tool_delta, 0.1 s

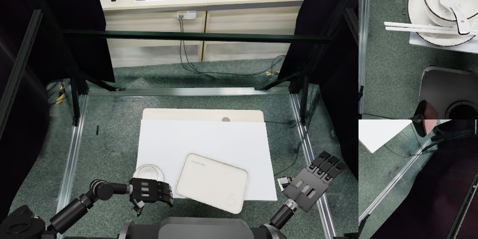R 534 1151 346, 4 36 93, 100 -2 -3, 117, tips -37 84 167, 68 210 227, 66 239 202, 64 257 170. L -185 1433 286, 32 54 -78, -36 -69 -63, 122, tips -35 -91 163, 70 -223 214, 65 -250 189, 63 -267 155. Camera 1524, 0 87 49, 100 0 0

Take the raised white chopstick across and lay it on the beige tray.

Rt500500500i500500500r499500500 L481508494500500500500t500500500i500500500m499500500r500500500
